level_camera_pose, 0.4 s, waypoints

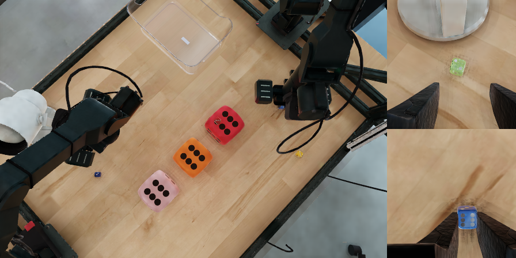R 251 688 174, -1 98 -18, -100 0 6, 13. L -305 656 104, -65 74 16, 24 0 97, 37. Camera 705, 0 99 15, 100 0 0
R563672294499598482400500506013 L424664276435574516524500597037

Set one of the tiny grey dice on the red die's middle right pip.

R548658289494598480406501535000 L424664276435574516524500597036
